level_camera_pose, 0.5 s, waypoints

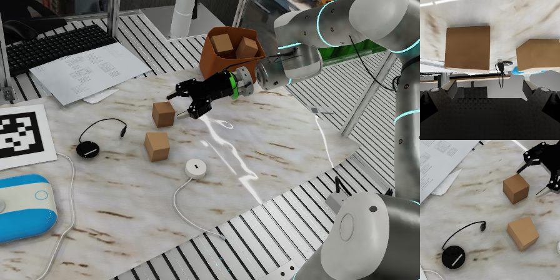R 59 754 867, -82 42 -38, 40 -5 -92, 85. Camera 831, 16 70 70, 97 -23 0
R515688467418542462540495408085

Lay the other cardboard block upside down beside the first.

R514689474418543462539493408086
